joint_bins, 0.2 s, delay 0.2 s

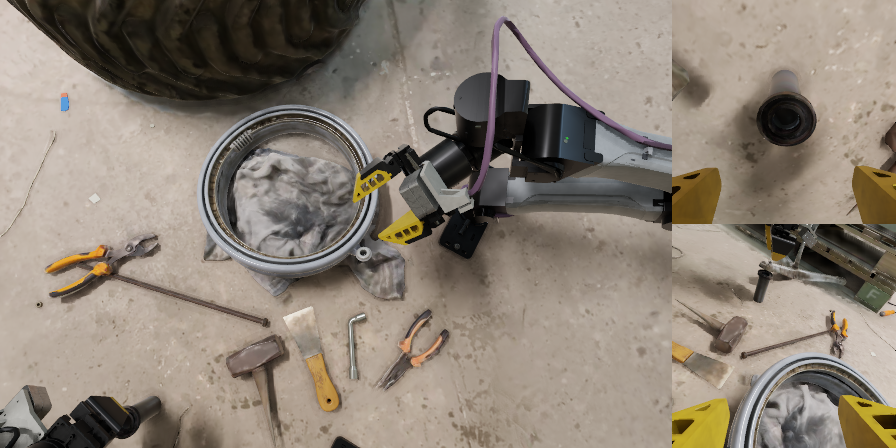R joints 19 30 34 -25 -41 -36, 168 -126 249, 45 85 -27, 87 -34 36, 58. L joints 4 110 106 -87 0 14, 354 326 165, -2 0 -100, -17 -99 1, 68. Camera 158 -4 723, 10 -18 -98, -87 -50 0

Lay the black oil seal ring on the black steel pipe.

done
